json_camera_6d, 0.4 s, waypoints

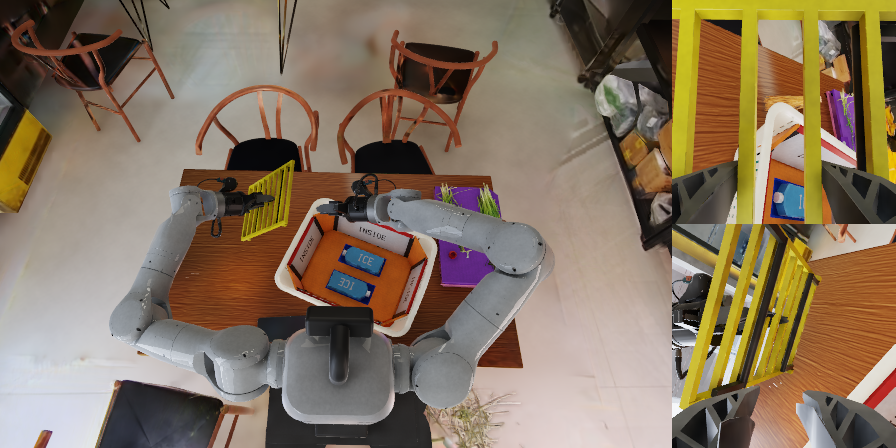R -37 -37 1163, -86 -2 51, 51 6 86, 28. L -205 -66 1247, 77 -8 64, 61 -21 -76, 42. Camera 1305, -2 -47 -89
{"right": {"position": [-0.037, -0.037, 1.163], "rotation": [0.048, -0.998, 0.036, 0.513, 0.055, 0.857], "gripper": 0.028}, "left": {"position": [-0.205, -0.066, 1.247], "rotation": [-0.201, -0.973, 0.113, 0.609, -0.214, -0.764], "gripper": 0.042}}

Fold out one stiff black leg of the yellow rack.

{"right": {"position": [-0.040, -0.044, 1.161], "rotation": [0.088, -0.995, 0.052, 0.493, 0.089, 0.866], "gripper": 0.024}, "left": {"position": [-0.148, -0.065, 1.160], "rotation": [-0.226, -0.968, 0.111, 0.164, -0.150, -0.975], "gripper": 0.030}}
